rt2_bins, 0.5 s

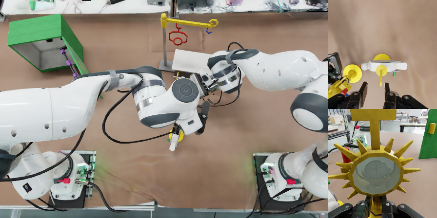R 307 -7 113, -33 87 -37, 93 36 0, 17. L 172 -15 243, 1 -1 -100, -96 27 -1, 30. Camera -38 26 1051, 32 2 -95, 0 -100 -2

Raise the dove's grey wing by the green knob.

0 128 128 128 128 128 128 255 128 128 127 128 128 128 165
